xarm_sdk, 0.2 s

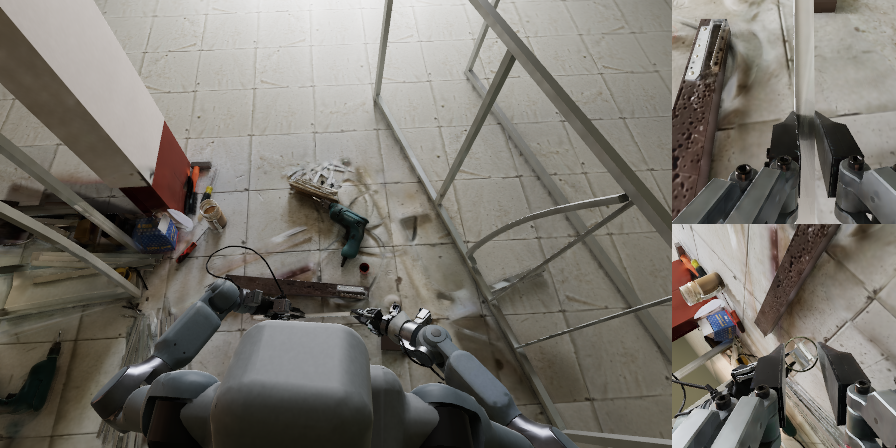R 298 -86 214, 36 71 -60, -58 -33 -75, 22. L 299 89 140, -1 -77 -63, -100 1 0, 12. Camera 22 -42 1428, 44 3 -90, 5 -100 0
right.set_servo_cartesian([297.7, -85.9, 214.4, -128.7, 17.1, -40.2])
right.set_gripper_position(189)
left.set_servo_cartesian([298.8, 88.9, 140.5, 179.6, -50.7, -90.2])
left.set_gripper_position(97)

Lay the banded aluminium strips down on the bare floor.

right.set_servo_cartesian([297.1, -67.8, 207.3, -128.7, 17.2, -40.1])
right.set_gripper_position(173)
left.set_servo_cartesian([298.5, 88.9, 140.4, 179.6, -50.7, -90.2])
left.set_gripper_position(0)
